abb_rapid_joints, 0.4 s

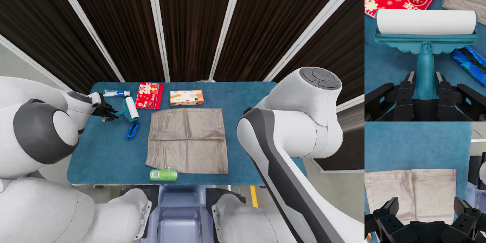R joints 1 -41 0 -154 1 112 45, 322 -245 304, -3 1 -100, -100 0 3, 85. L joints 6 20 22 -130 -51 135 86, 482 428 80, 19 -40 -90, -89 -46 2, 29. Camera 151 -4 837, 37 3 -93, 5 -100 -1
T_ROB_R: MoveAbsJ [0.8,-40.7,-0.2,-154.4,0.8,112.1,44.8], vmax, fine, tool0;
T_ROB_R: g_MoveTo 84.9;
T_ROB_L: MoveAbsJ [6.2,19.9,21.8,-130.4,-51.3,135.4,85.9], vmax, fine, tool0;
T_ROB_L: g_MoveTo 29.3;

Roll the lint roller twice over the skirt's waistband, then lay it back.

T_ROB_L: MoveAbsJ [-0.6,12.5,19.5,-140.3,-49.4,144.9,82.1], vmax, fine, tool0;
T_ROB_L: g_MoveTo 0.3;
